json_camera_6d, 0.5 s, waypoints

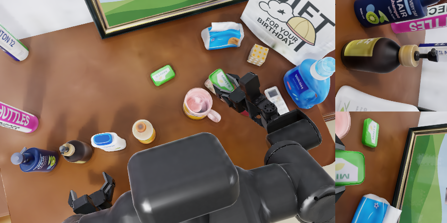R 183 -96 959, -52 -53 67, 78 -61 12, 49. L -258 220 934, -43 -63 65, 87 -49 10, 107. Camera 1060, 0 -21 -98
{"right": {"position": [0.183, -0.096, 0.959], "rotation": [-0.346, -0.583, -0.735, 0.781, -0.614, 0.119], "gripper": 0.049}, "left": {"position": [-0.258, 0.220, 0.934], "rotation": [-0.253, -0.602, -0.758, 0.867, -0.488, 0.097], "gripper": 0.107}}

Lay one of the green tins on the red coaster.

{"right": {"position": [0.290, -0.048, 1.033], "rotation": [-0.114, -0.841, -0.528, 0.985, -0.164, 0.050], "gripper": 0.006}, "left": {"position": [-0.258, 0.220, 0.934], "rotation": [-0.254, -0.602, -0.757, 0.867, -0.488, 0.097], "gripper": 0.107}}
